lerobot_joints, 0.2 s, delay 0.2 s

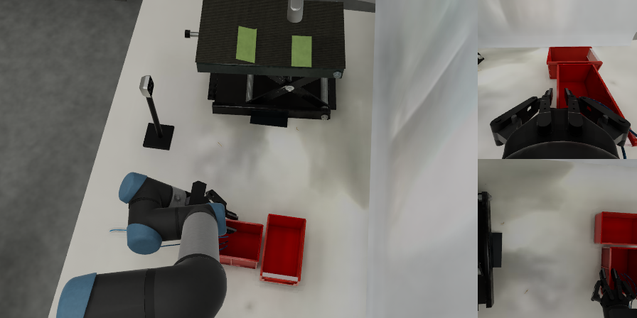R joints -166 -50 103 -125 -142 113, 554 76 62, 1 -81 -58, -100 0 -1, 27. Camera 146 -7 1312, 43 6 -90, 14 -99 0
{"j1.pos": -165.9, "j2.pos": -49.9, "j3.pos": 103.1, "j4.pos": -124.9, "j5.pos": -142.0, "j6.pos": 113.1, "grip.pos": 32}

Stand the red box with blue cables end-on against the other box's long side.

{"j1.pos": -166.0, "j2.pos": -57.5, "j3.pos": 101.1, "j4.pos": -120.0, "j5.pos": -131.9, "j6.pos": 109.7, "grip.pos": 32}
